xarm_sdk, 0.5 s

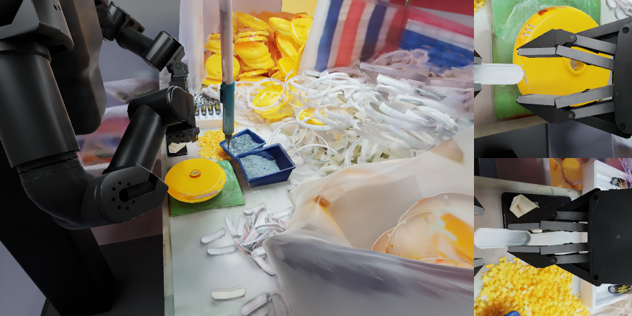R 234 73 127, 5 69 -72, 100 -8 0, 39. L 240 140 115, -4 -57 -82, -100 7 0, 19. Camera 226 -718 613, 18 79 -59, 97 -23 -1
right.set_servo_cartesian([233.6, 73.4, 127.1, -179.9, -43.6, 85.5])
right.set_gripper_position(311)
left.set_servo_cartesian([239.6, 139.8, 115.4, 179.8, -34.5, -93.9])
left.set_gripper_position(148)

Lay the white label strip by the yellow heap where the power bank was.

right.set_servo_cartesian([234.7, 77.8, 122.0, -179.8, -43.1, 85.4])
right.set_gripper_position(317)
left.set_servo_cartesian([237.5, 125.3, 115.4, 180.1, -34.6, -94.2])
left.set_gripper_position(42)
